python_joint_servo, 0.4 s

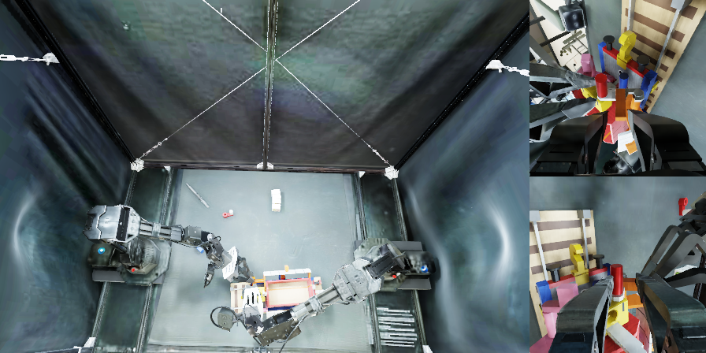R joints 28 38 -28 -39 85 25, -124 49 137, 58 26 -77, 79 7 61, 21. L joints 5 1 43 85 -32 64, -79 40 132, -47 -68 -56, 72 7 -69, 21. Camera -229 15 1235, 45 -1 -89, 2 -100 2
right.servo_j([0.485, 0.667, -0.490, -0.689, 1.476, 0.440])
right.gripper.move(0.021)
left.servo_j([0.084, 0.013, 0.746, 1.491, -0.562, 1.110])
left.gripper.move(0.021)

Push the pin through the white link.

right.servo_j([0.486, 0.665, -0.494, -0.691, 1.464, 0.444])
left.servo_j([0.084, 0.014, 0.748, 1.487, -0.561, 1.112])
